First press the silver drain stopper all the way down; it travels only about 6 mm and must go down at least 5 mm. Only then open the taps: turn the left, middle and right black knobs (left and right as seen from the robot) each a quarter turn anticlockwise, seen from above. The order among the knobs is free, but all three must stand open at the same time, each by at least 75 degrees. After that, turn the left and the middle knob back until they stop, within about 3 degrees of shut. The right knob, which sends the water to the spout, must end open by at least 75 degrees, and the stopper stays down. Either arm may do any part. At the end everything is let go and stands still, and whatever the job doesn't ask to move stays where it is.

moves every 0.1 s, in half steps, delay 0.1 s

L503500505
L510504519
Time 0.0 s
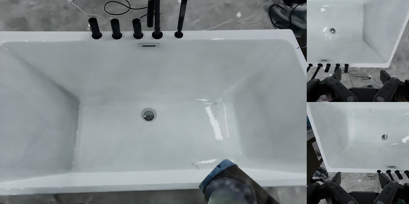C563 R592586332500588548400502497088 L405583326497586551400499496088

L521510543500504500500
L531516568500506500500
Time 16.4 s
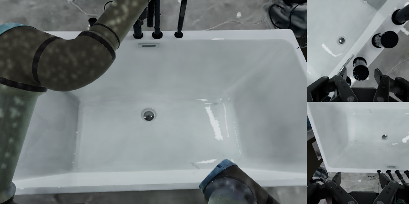C563 R592586332500588548400502497088 L481667438505600495436507576066

L464488498501520501500
L465484501501518501500
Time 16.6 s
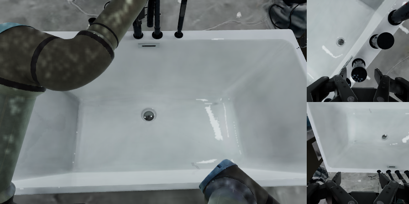C563 R592586332500588548400502497088 L478666438505600495440507579066

L473486500500514500500
L470490500500510500500
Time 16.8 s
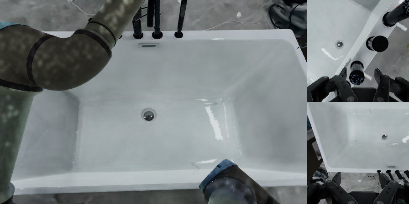C563 R592586332500588548400502497088 L476665438504600495444506583066

L469494499501510501500
L463494499501512501500
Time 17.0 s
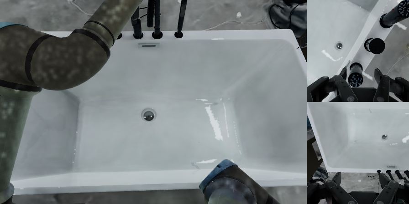C563 R592586332500588548400502497088 L474665437504600495447507584066

L463496499501512501500
L463496499500510500500
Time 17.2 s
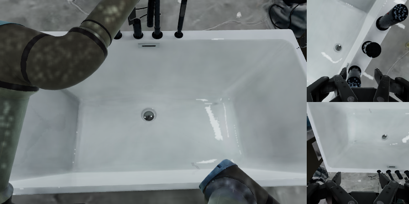C563 R592586332500588548400502497088 L471665437503600495450506586066

L463496499500510500500
L463494499501510501500
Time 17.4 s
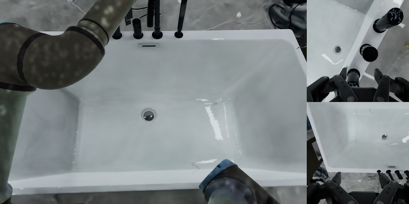C563 R592586332500588548400502497088 L468665437503600495453506588066

L469496499501510501500
L469500499501512501500
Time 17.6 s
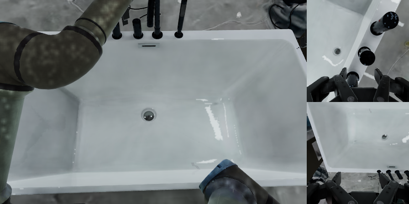C563 R592586332500588548400502497088 L465665437503600495456506590066

L469504502500516500500
L465506501501518501500
